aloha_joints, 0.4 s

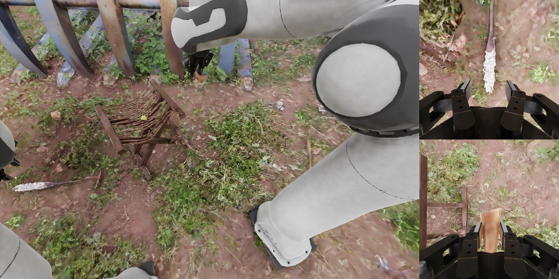R joints 7 0 0 -119 4 132 -52, 597 -199 362, 23 8 -97, 20 -98 -3, 25. L joints -8 27 38 -116 -13 145 97, 551 603 180, 5 20 -98, -96 28 0, 50. Camera -1 -1 802, 51 -22 -83, -40 -92 0
[-0.141, 0.472, 0.658, -2.018, -0.221, 2.532, 1.686, 0.58, 0.121, -0.008, 0.002, -2.073, 0.071, 2.305, -0.900, 0.30]

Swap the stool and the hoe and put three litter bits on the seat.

[-0.141, 0.472, 0.658, -2.017, -0.221, 2.532, 1.686, 0.59, 0.167, 0.032, 0.052, -1.978, -0.001, 2.224, -0.772, 0.00]
